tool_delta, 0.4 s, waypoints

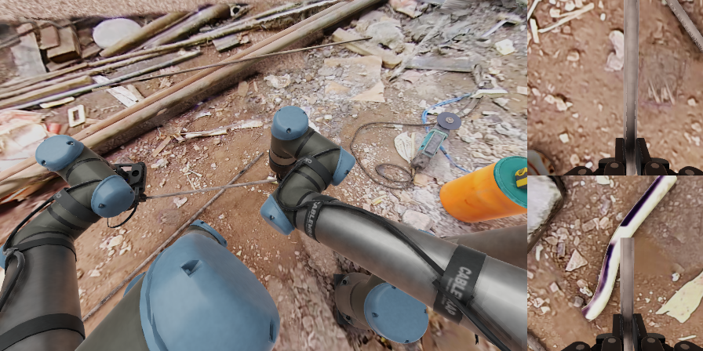R 45 665 278, 1 100 0, 15 0 -99, 12. L -419 666 211, 0 100 -1, 15 -1 -99, 12. Camera 776, -1 92 40, 100 2 0

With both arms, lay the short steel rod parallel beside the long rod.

R400566550500500489489 L401610551500500489488
